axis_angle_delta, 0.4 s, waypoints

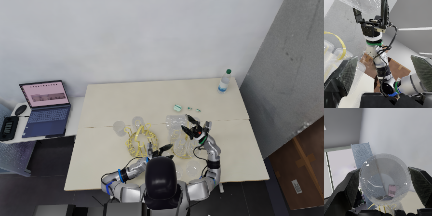R 300 -121 347, 43 69 58, 90 -34 -26, 70. L 197 -48 238, 22 -89 41, -84 4 53, 81. Camera -129 -6 1128, 55 -1 -83, -6 -100 -3

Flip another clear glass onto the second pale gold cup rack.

right position: 6.3 6.9 -1.4; rotation: -0.97 0.21 0.16 27.9; gripper: 5.5
left position: -1.8 2.6 -5.2; rotation: 0.89 -0.44 -0.12 27.6; gripper: 8.2
